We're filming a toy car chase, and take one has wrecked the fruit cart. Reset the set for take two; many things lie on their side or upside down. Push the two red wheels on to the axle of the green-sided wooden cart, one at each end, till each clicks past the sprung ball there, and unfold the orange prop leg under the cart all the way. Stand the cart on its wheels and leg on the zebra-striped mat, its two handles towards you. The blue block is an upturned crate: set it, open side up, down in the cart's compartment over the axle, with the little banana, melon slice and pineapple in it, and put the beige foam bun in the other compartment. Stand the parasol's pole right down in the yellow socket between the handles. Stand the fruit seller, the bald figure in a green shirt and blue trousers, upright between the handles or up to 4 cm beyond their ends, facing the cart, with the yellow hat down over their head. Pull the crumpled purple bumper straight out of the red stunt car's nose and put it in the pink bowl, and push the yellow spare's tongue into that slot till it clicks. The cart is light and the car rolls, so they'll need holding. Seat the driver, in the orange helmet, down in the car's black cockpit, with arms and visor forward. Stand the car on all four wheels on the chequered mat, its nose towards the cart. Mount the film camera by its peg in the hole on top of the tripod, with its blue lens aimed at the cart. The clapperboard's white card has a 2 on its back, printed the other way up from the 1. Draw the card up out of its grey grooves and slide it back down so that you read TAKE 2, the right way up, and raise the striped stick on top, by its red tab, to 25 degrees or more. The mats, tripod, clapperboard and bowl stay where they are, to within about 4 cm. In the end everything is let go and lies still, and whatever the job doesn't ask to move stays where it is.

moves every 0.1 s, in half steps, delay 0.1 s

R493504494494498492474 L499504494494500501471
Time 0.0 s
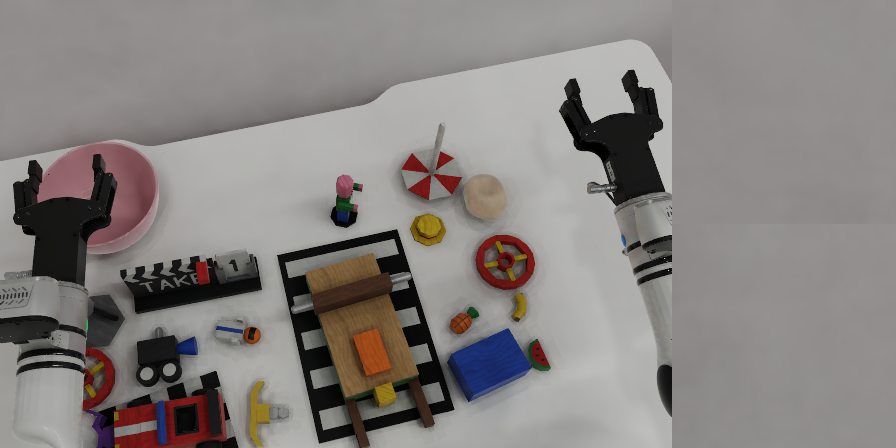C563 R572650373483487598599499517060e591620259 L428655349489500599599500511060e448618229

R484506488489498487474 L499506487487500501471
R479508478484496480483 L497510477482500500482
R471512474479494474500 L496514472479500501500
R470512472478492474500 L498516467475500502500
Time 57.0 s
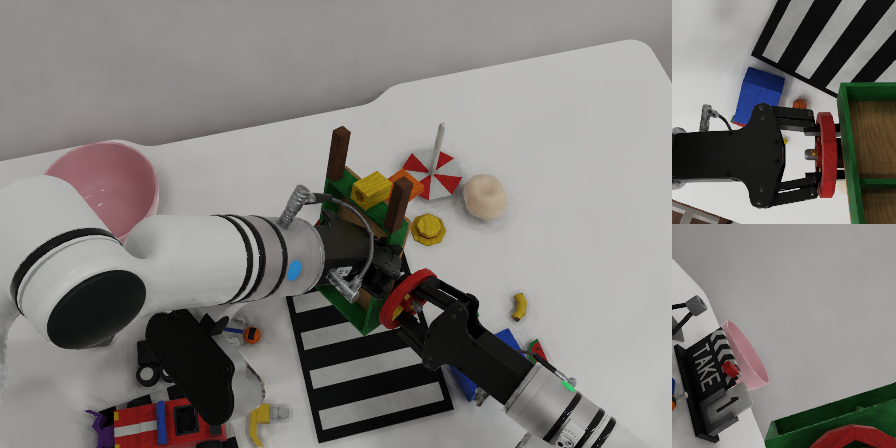C563 R515663316426506567529413541032e603618236 L513643318556574537434513574004e427591252

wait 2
R518500486
R536498470
R544498463
R539498468
R531500475
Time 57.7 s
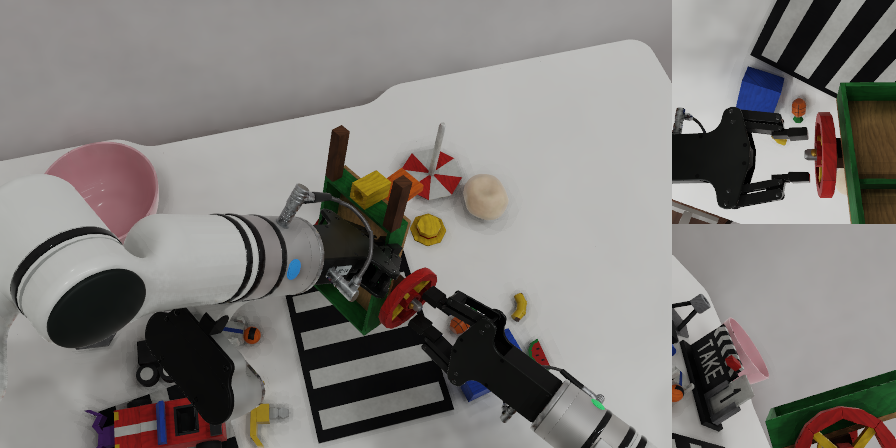C563 R523663311426507567529413541032e607616232 L512643318556574537434513574004e427591252

R524500477
R519502482
R516502485
R513502489
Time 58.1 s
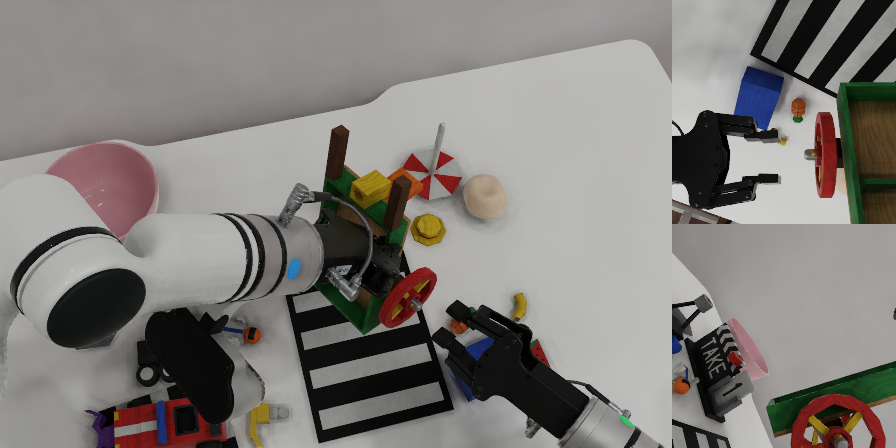C563 R528663308426506567529413540032e610614231 L512643318556574537434513574004e427591252

R513502489
R513502489
R511502488
R511502488
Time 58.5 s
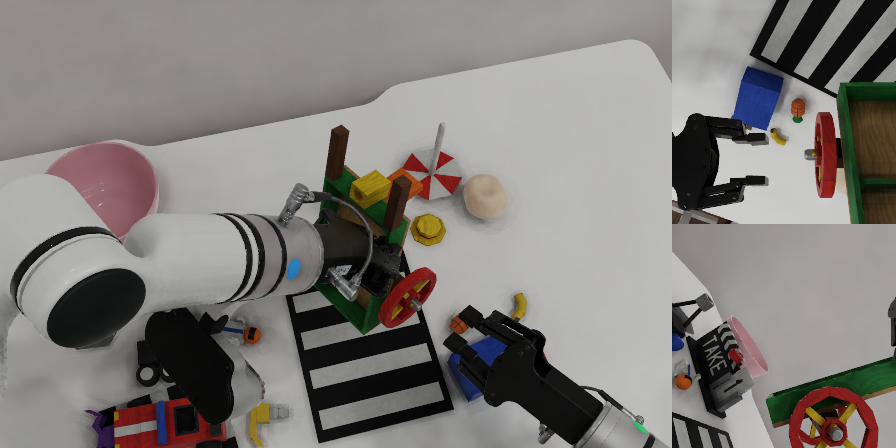C563 R530663307426506567529413540032e611614230 L512643318556574537434512574004e427591252

R506502491
R501502494
R497500495
R497500495
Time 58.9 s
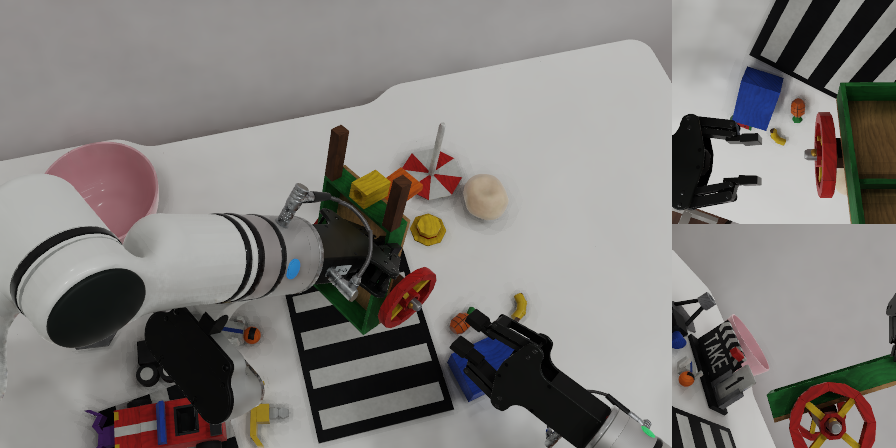C563 R531664306426507567529413540032e612613230 L512643318556574537434512574004e427591252

R497500495
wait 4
L497506497501506504496
L493510496500514510496
L492516492498522516496
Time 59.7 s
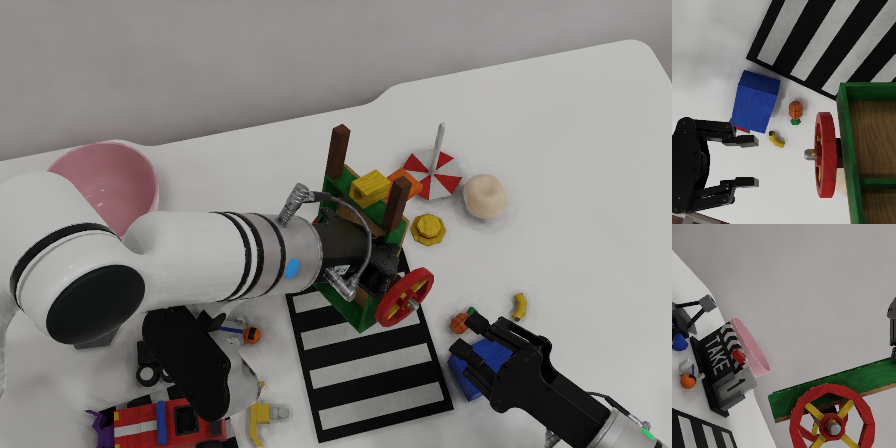C563 R531664306426507567529413541032e612613230 L512644318556575536437510577004e427590253

L490518491500528518496
L488520491498532518496
L488522491498532518496
L487520493496532517496
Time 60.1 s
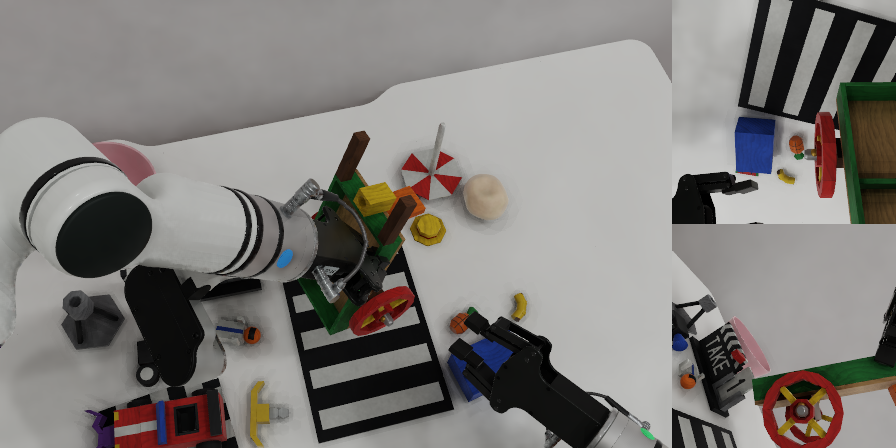C563 R531663306426507567529413541032e611613230 L509648316551583523456502590004e430585259

L488520489496534517496
L490520489496532516496
L491522487495534513496
L490522489495534513496
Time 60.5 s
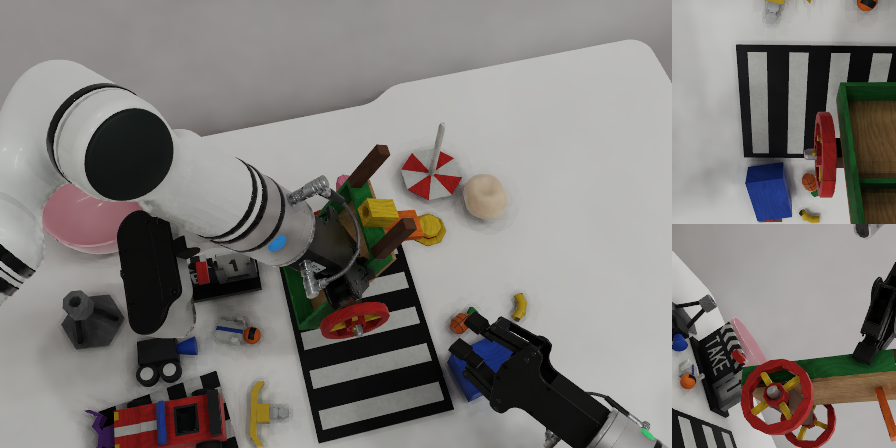C563 R531663306426507567529413541032e611613230 L506651315546588511478499597004e435581264

L490522489493534513496
L493522488497534514496
L492522490499534514496
L490522489504534515496
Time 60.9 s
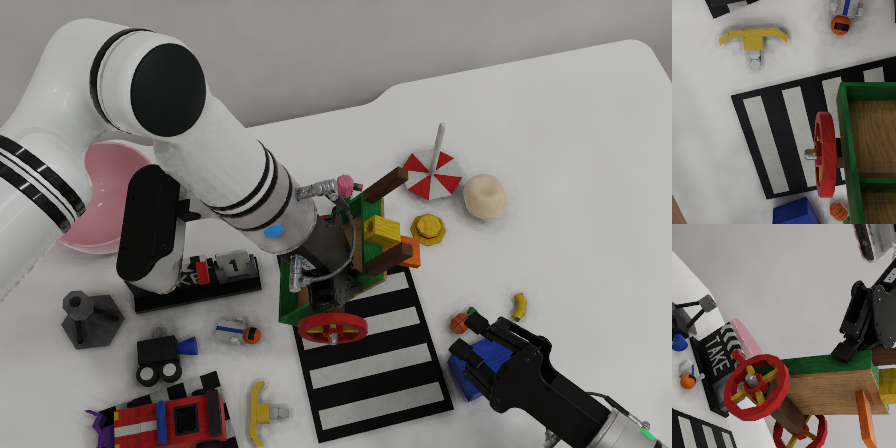C563 R531663306426507567529413541032e611613230 L504656313537593498507500600004e444578270

L490522491506532516496
L490522489508534516496
L492522492510532517496
L490524489510534517496
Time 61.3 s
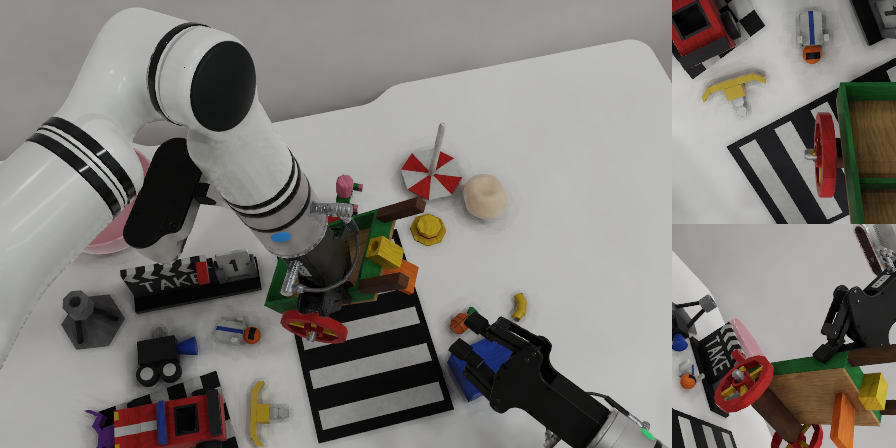C563 R531663306426507567529413541032e611613230 L501659312527596497527496596004e449577272

L492522492508534516496
L491522494506534516496
L492522492506534518496
L490524491508532518496
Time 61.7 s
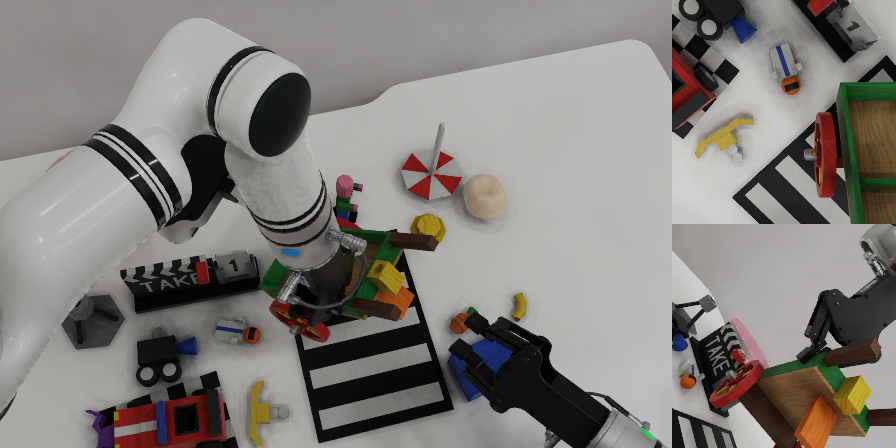C563 R531663306426507567529413541032e611613230 L499664311513599498553495584004e453576273

L493522494510534517496
L495522497515532516496
L497522497519532515496
L497524495519532515496
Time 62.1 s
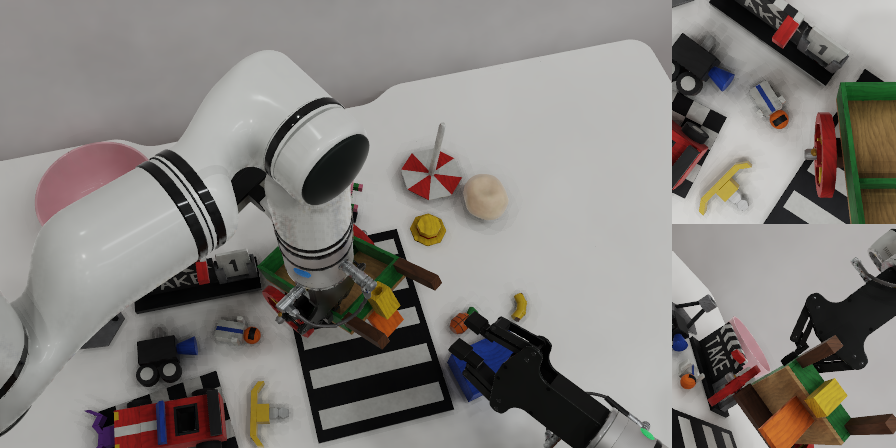C563 R531663306426507567529413541032e611613230 L497668311503600505570494571004e455577274

L497524495519530515496
L499522498519530517496
L499522496519530517496
L502520499519526515496
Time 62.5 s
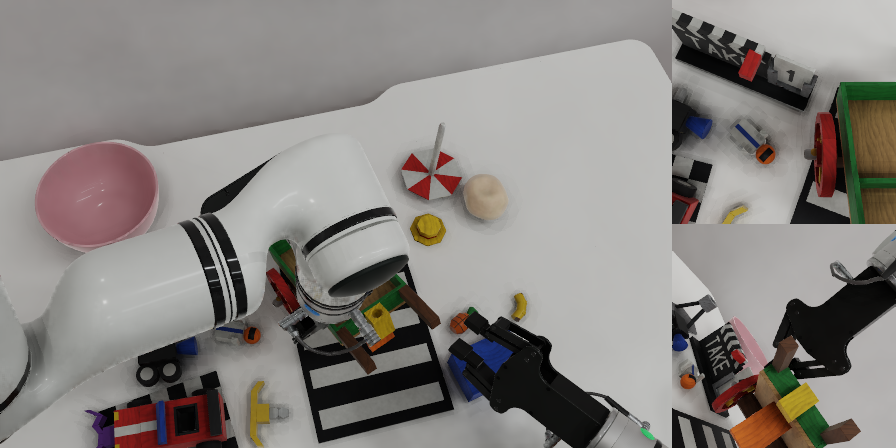C563 R531663306426507567529413541032e611613230 L496672312493597522585495552004e455579273

L504520499519524513496
L504520499521522513496
L504520499521520513496
L503514497512514509496
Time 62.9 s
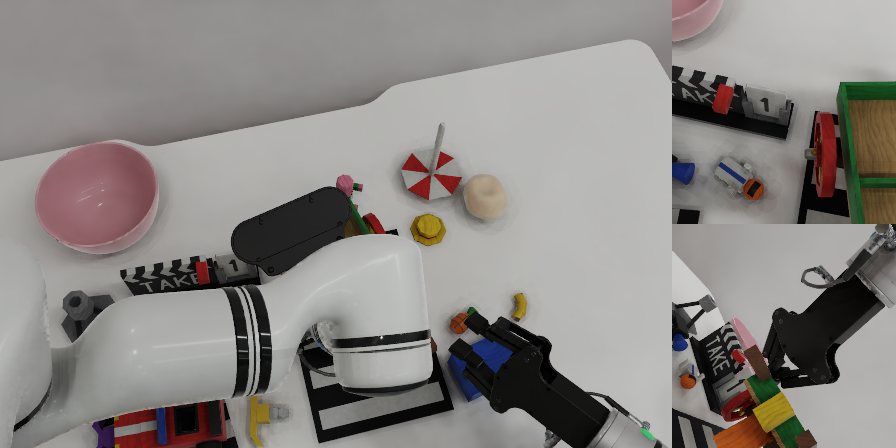C563 R531664306426507567529413541032e611613230 L497675313489592537592496539004e457581273

L501512496510512509496
L500512502516514510496
L503512497513512507496
L503510497509510506496
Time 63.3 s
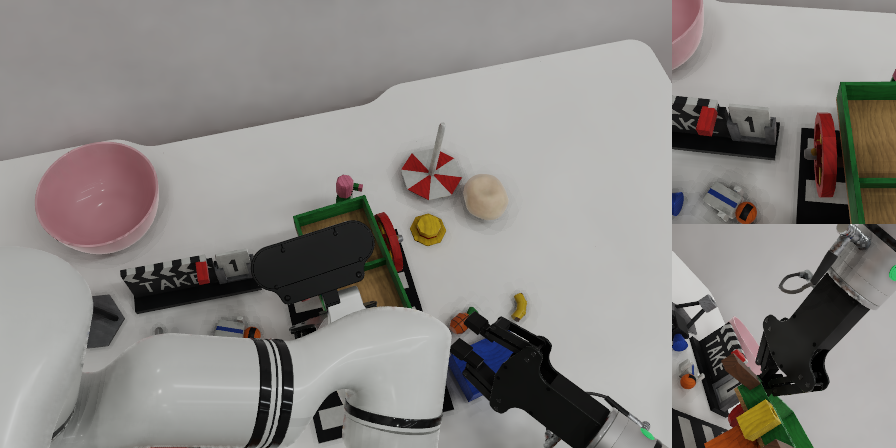C563 R531664306426507567529413541032e611613230 L498677313487587547595498530004e460584272

L500510500510508509496
L499508496507506506496e503526488
L499506496e494520490
L497504497
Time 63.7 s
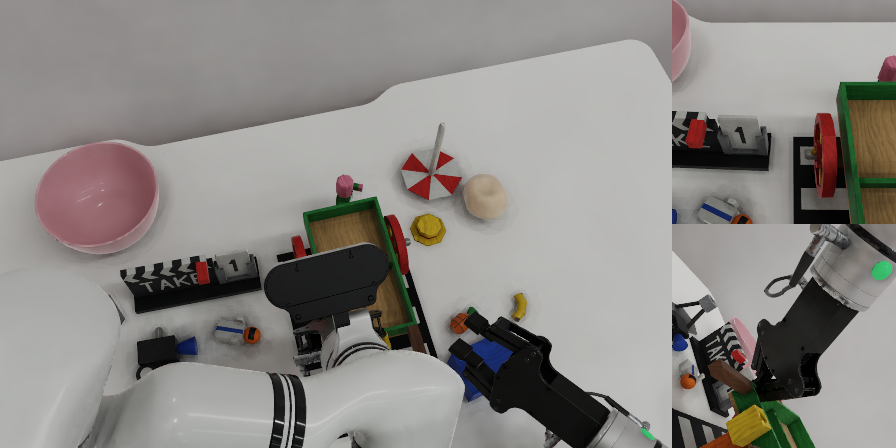C563 R531664306426507567529413541032e611613230 L498678314486584553597500525004e461587271

hold
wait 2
L499506498498498500496
L497512495496498499496
L499512496
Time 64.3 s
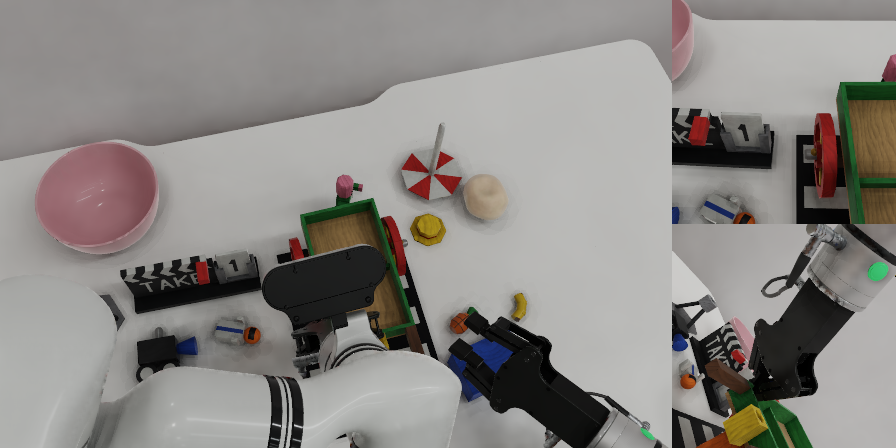C563 R531664306426507567529413541032e611613230 L497679313486584552597500526004e461588270

L501512496
L500514498e497522487
L500512498e495524486
L499514498
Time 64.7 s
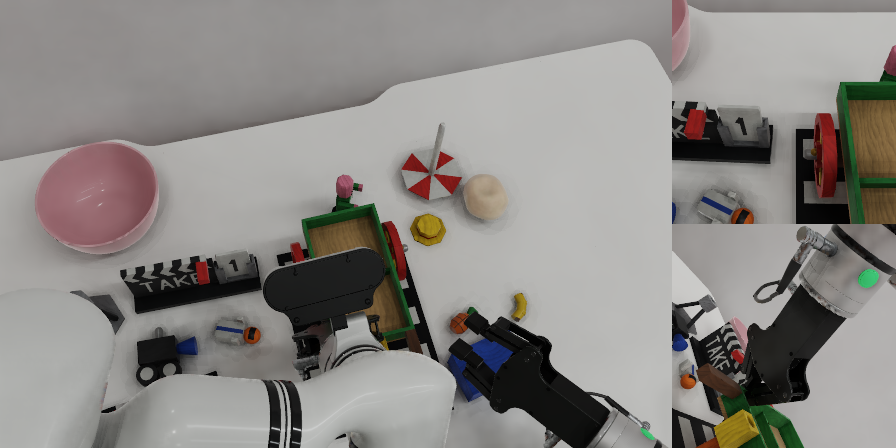C563 R531664306426507567529413541032e611613230 L498681313486585551597500525004e460590269

L499514498
L500512498
L500512498
L500514498
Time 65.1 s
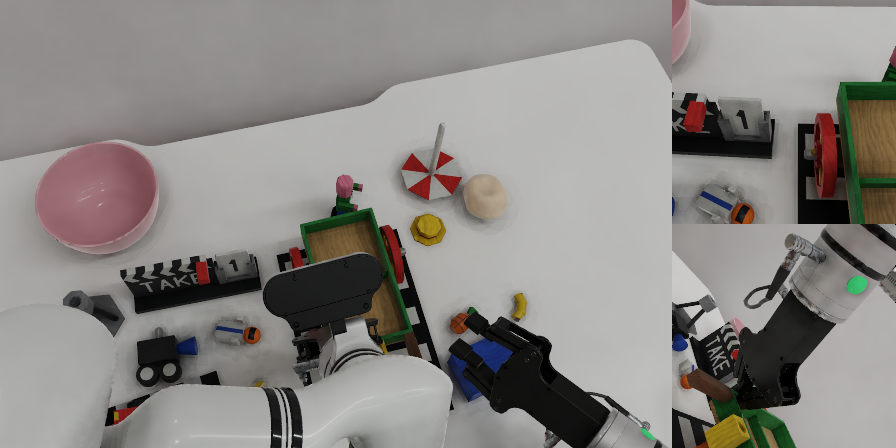C563 R531664306426507567529413541032e611613230 L498684313486585551597500526004e460593267

L500512498e497518487
L500506498e497516489
hold
hold
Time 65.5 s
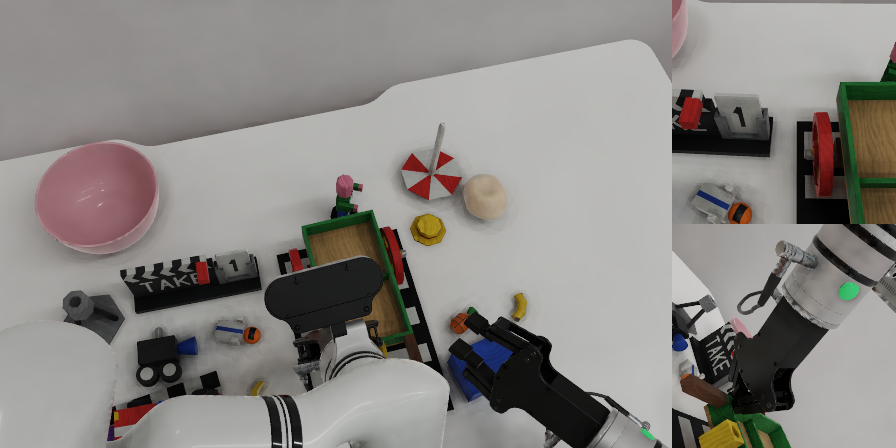C563 R531664306426507567529413541032e611613230 L498685313486585551597500526004e460595266

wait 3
L499502498498500500514
L499502498498500500508
L500500500500500500505
hold
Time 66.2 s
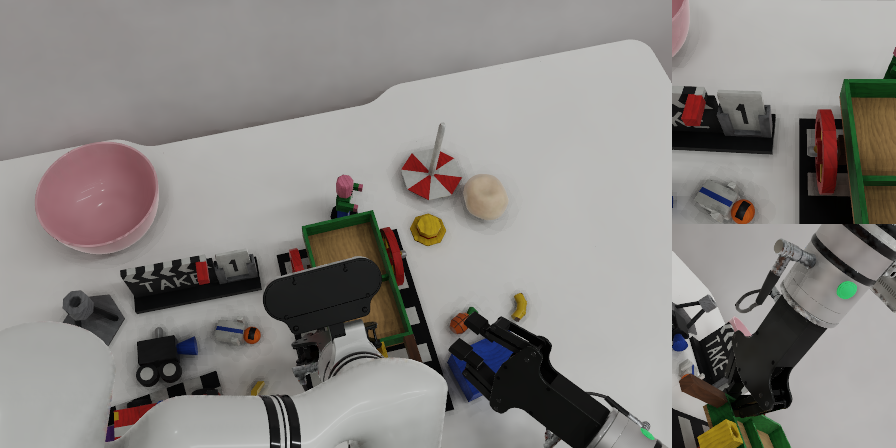C563 R531664306426507567529413541032e612613230 L497685313486585551597500526012e460595266

hold
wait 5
R506506510493500494528 L501488494
R510512519487502486528 L505476487
R516516529480504481518 L504466483
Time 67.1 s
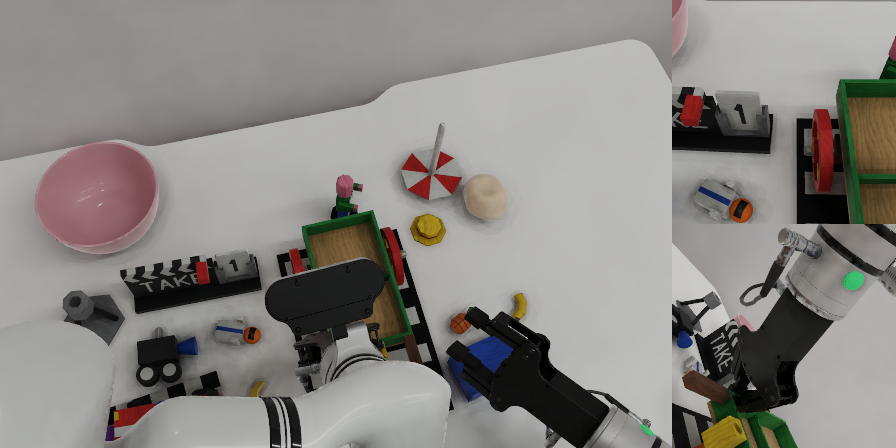C563 R531665307426511566526414544049e613612230 L498684312487585551597500525012e460594266

R519520533475504477500 L503460480
R522520538473506475500 L485456484498500500500
R522520538474506473500 L470454489499502498500
R519518540473506475500 L451452496497502497500
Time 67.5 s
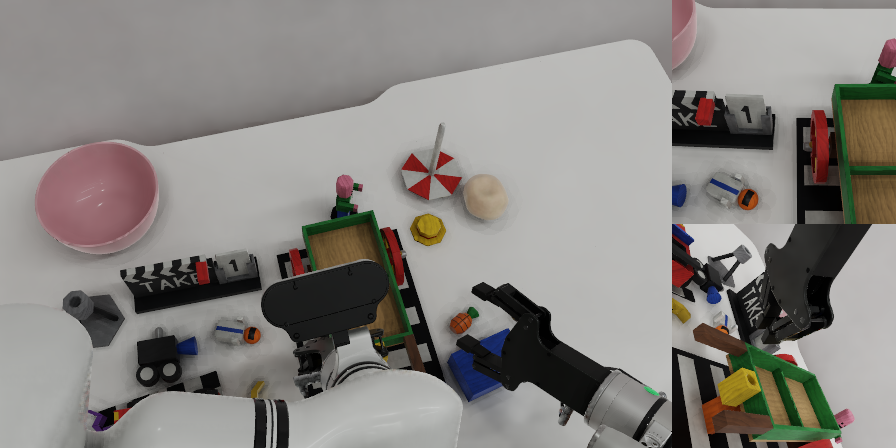C563 R535670313433536565514420559059e620607230 L498676308488585550597499525012e457591268

R521520540474506473500 L443456496493500494500
R519518540476504473500 L438454499493498494500e421470487
R519518540473506475500 L439454495493500494500e422470481
R519518542474506473500 L441458496495500495500
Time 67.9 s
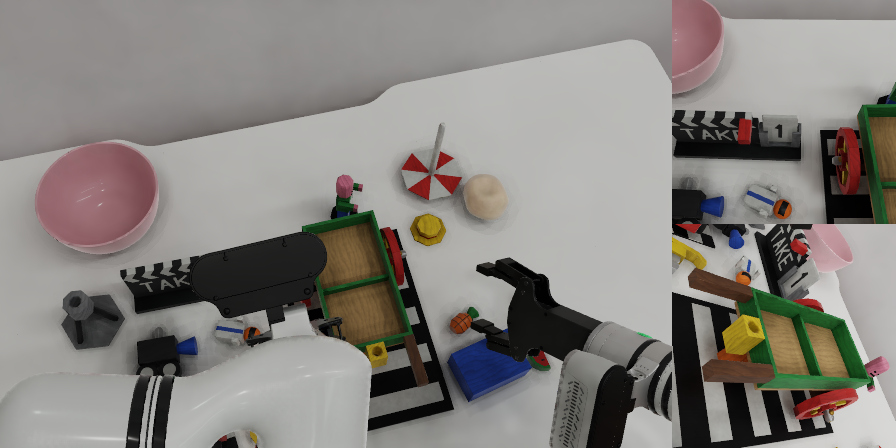C563 R540675321445560558503432574059e622606239 L488666307492588547597497523012e443584267

R519516540476504473500 L445460499495500495500
R520516528473498477500 L453464499495500497500
R523516516470494480500 L457468500497500497500
R529514499470486487500 L469476499
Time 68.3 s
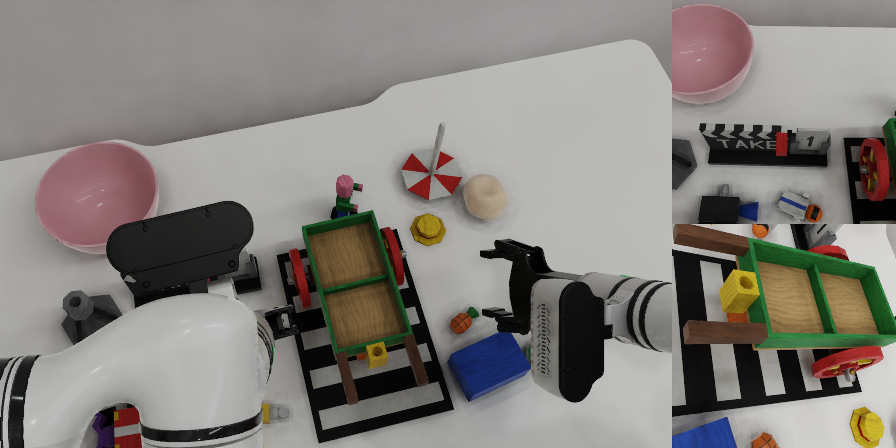C563 R543680326457579543494450586059e621604257 L478659306495590544597495522012e431577263

R527510484470480495500 L474482498497498497500
R533512475470480497500 L486492499
R530510477469480499500e501440562 L492496500
R529510474469480501500e490462549
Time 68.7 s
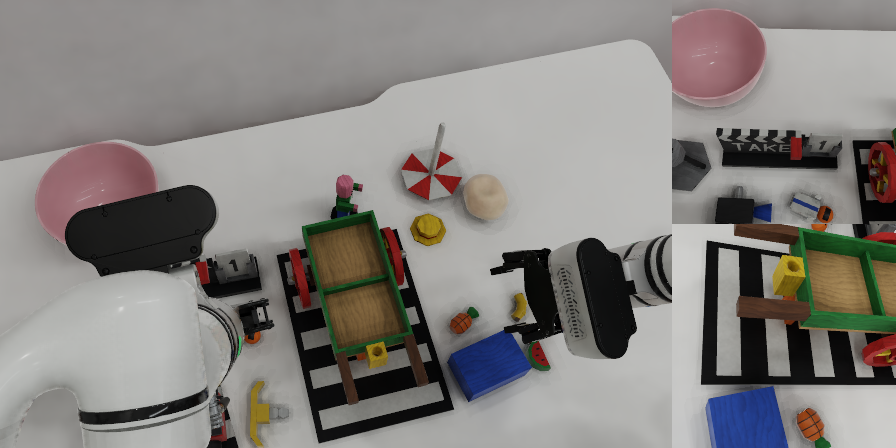C563 R548683321455588517478470593059e624593274 L474656306496591542597494522012e426573261

R528508480473484500500
R518506484482490500500
R509502488485492501500
R508502485485490503500
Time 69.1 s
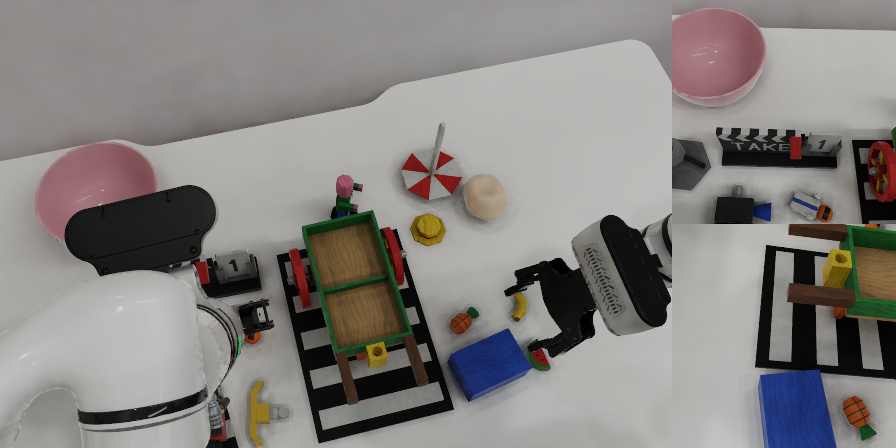C563 R553685316454589497468486594059e621589280 L474656306496591542597494522012e426573261

R509502490487492503500
R507502489487494501500
R504502493492496500500
R501500494493494502500
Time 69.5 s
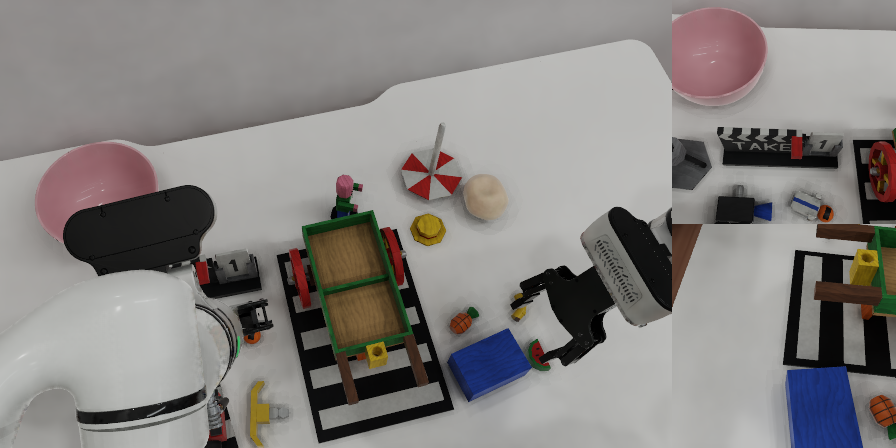C563 R555686313454588487462494592059e618590283 L474656306496591542597494522012e426573261

R504502491491492502500
R504500493491494502500
hold
hold
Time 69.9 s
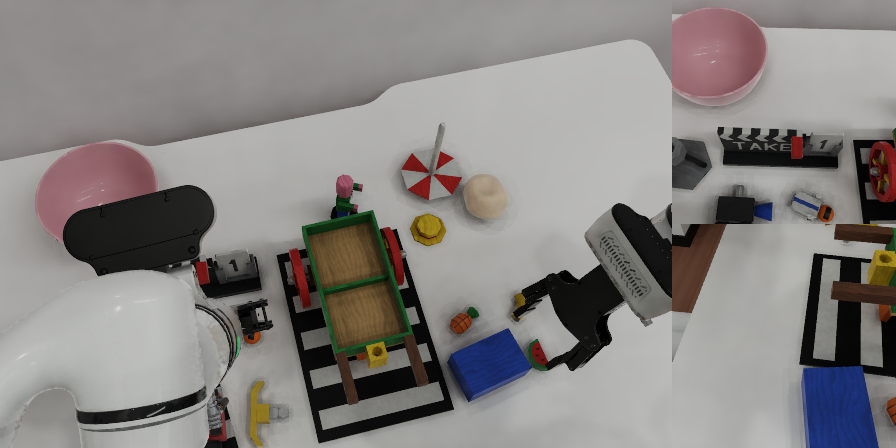C563 R556686311454587480458499591059e615591285 L474656306496591542597494522012e426573261

R498498501
hold
hold
hold
